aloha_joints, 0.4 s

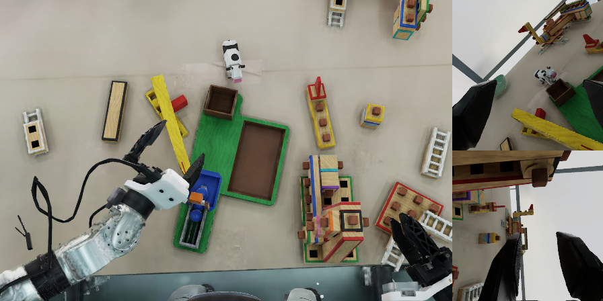R joints -44 -118 105 -11 -23 -29 -77, 200 -267 167, 87 49 -3, 6 -6 100, 34. L joints -47 80 -53 -37 -44 11 24, 328 69 188, 83 -55 -7, -48 -66 -57, 81. Camera 78 5 928, 31 -1 -95, -2 -100 0
[-0.823, 1.390, -0.920, -0.640, -0.763, 0.196, 0.418, 0.99, -0.776, -2.061, 1.839, -0.199, -0.405, -0.498, -1.339, 0.41]

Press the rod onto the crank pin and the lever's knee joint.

[-0.753, 1.383, -0.861, -0.490, -0.976, 0.169, 0.412, 0.99, -0.779, -2.064, 1.831, -0.199, -0.364, -0.538, -1.319, 0.42]
